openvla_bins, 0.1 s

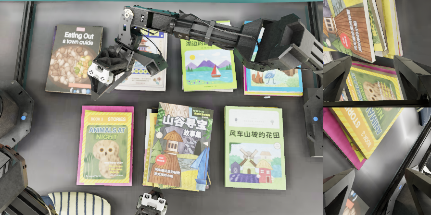R -147 -40 748, -39 81 45, -34 33 -88, 58. L -15 215 678, 23 -44 87, -20 85 49, 48. Camera 809, -2 -25 -97

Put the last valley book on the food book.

137 131 127 138 132 124 214 131 129 129 136 131 130 208
